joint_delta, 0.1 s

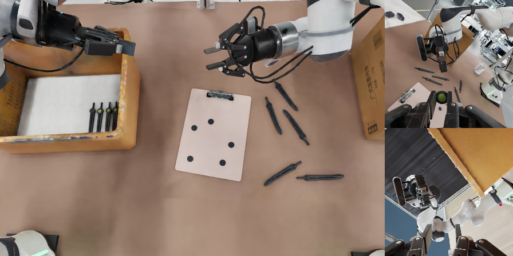R joints 6 43 20 -93 85 95 -8, 513 -22 297, -37 92 11, -59 -14 -80, 38. L joints -15 1 -2 -125 -79 115 84, 496 166 363, -3 -93 -37, -80 -20 56, 20. Camera 134 -24 853, 33 7 -94, 4 -100 -6

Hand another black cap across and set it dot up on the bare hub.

R527364450407365609492501 L535395520480754520437480
